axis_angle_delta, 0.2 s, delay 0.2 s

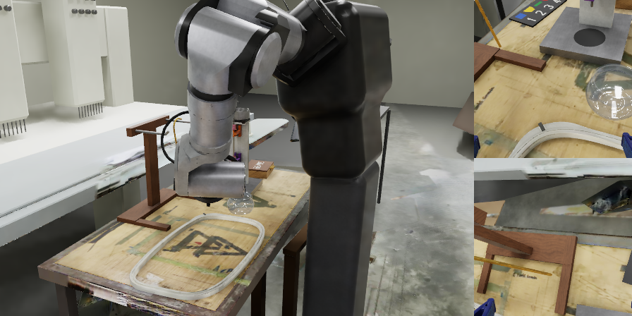R 391 -61 281, 49 53 -69, 33 -85 -41, 89. L 202 213 127, 52 -77 -36, -84 -55 -4, 96. Camera -344 993 497, 49 -82 -30, -86 -52 0

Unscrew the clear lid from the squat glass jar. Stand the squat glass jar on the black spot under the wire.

right position: -0.5 2.7 0.5; rotation: -0.25 0.96 -0.13 4.1; gripper: 8.8
left position: -0.2 -0.9 -1.0; rotation: -0.39 0.08 -0.92 4.7; gripper: 9.6
